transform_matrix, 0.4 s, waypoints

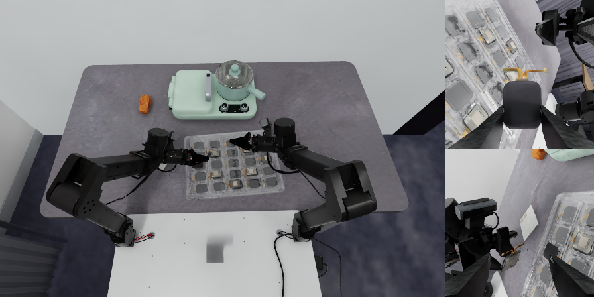R 292 -79 156, 25 93 -27, 36 -34 -87, 54. L 249 34 118, 9 -93 -35, -45 -35 82, 34. Camera -145 -11 916, 48 -3 -88, -3 -100 2
right matrix: 0.900 0.359 0.246 0.292 -0.117 -0.344 0.932 -0.079 0.419 -0.868 -0.268 0.156; gripper: 0.054
left matrix: 0.887 -0.453 0.089 0.249 -0.085 -0.350 -0.933 0.034 0.454 0.820 -0.349 0.118; gripper: 0.034

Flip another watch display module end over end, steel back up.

right matrix: 0.924 0.179 0.338 0.298 -0.302 -0.200 0.932 -0.059 0.234 -0.963 -0.130 0.166; gripper: 0.055
left matrix: 0.948 -0.234 0.218 0.268 0.168 -0.216 -0.962 0.023 0.272 0.948 -0.165 0.148; gripper: 0.028
